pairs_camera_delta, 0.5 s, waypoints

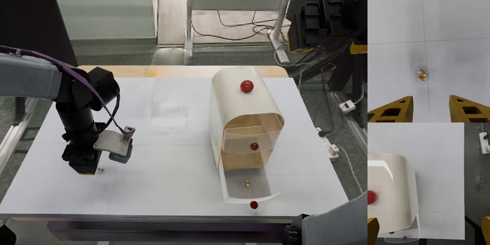R 248 -132 447, -2 23 97, 100 -1 2, 93. L -213 95 612, -3 70 71, -4 71 -70, 30. Camera 566, 0 -68 -74

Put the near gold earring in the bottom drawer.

R: position x=+0 y=+0 z=+0 | L: position x=+2 y=+18 z=+35 rotation rx=+1.1 ry=-2.9 rz=-4.1 grip=+1
